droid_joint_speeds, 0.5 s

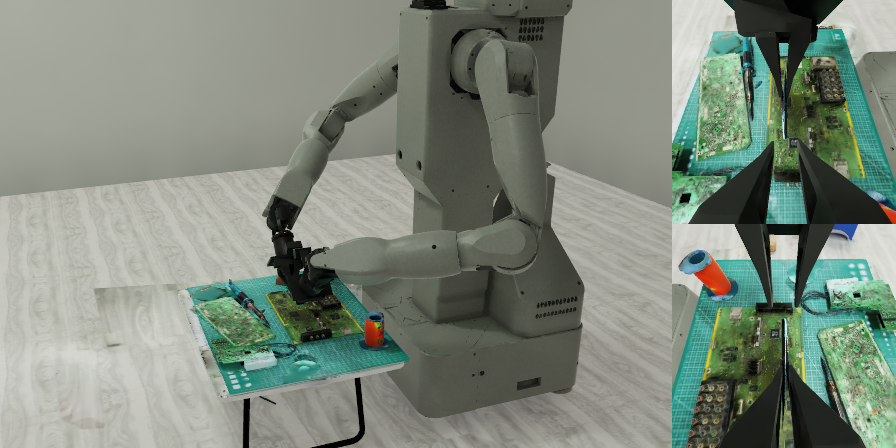R joints -37 -41 77 89 -21 -17 36, 465 0 90, 0 67 -75, 100 0 0, 8. L joints 8 33 -33 -91 -8 12 64, 463 89 105, 0 -70 -71, -100 0 1, 27. Camera 934 1717 926, -31 -89 -34, -95 33 0

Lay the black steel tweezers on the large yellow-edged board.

[0.01, 0.00, 0.00, 0.00, 0.00, 0.00, -0.01, 0.99, 0.00, -0.05, -0.03, 0.04, -0.03, 0.00, -0.05, 0.78]
